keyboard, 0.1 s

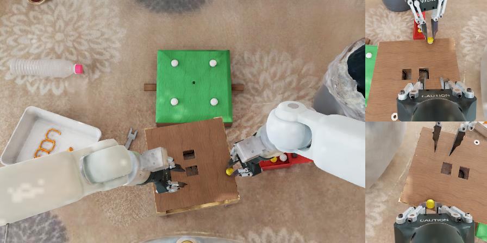R 128 1058 244, -31 95 -10, -42 -4 91, 19. L 2 1041 222, 52 85 8, 16 0 -99, 35. Camera 1238, 0 94 34, 100 0 0

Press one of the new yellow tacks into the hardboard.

R> a1 r2 s1 x19
